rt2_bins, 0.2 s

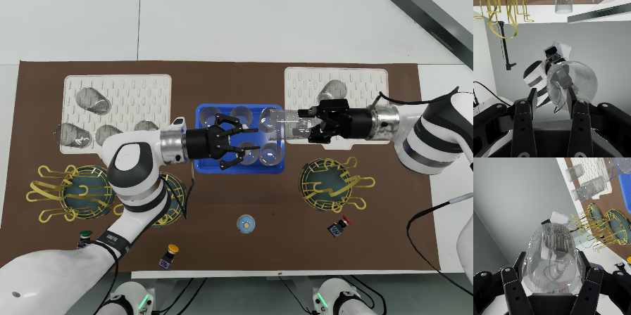R 596 -162 310, 3 100 -6, -42 -4 -91, 69. L 558 -55 308, 9 -99 -5, 100 9 4, 41. Camera 449 -1 856, 12 -2 -99, -1 -100 2

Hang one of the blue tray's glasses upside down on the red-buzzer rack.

0 119 121 127 104 142 115 171 134 140 116 146 129 130 138
